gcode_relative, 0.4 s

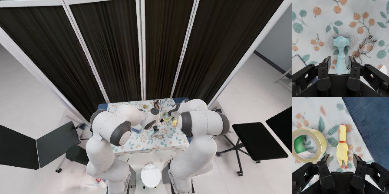R 450 -308 80, 5 9 -99, -46 -88 -11, 55. L 358 -59 78, 0 -1 -100, -81 -59 0, 42. Camera -95 15 1133, 64 -1 -77, -3 -100 -2

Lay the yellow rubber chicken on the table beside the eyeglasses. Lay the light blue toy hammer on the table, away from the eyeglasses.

T1 G91 G1 X0.0 Y0.0 Z-0.3 A0.0 B0.0 C0.0 S55.0
T2 G91 G1 X0.1 Y-0.4 Z-0.2 A0.0 B0.0 C0.0 S41.8
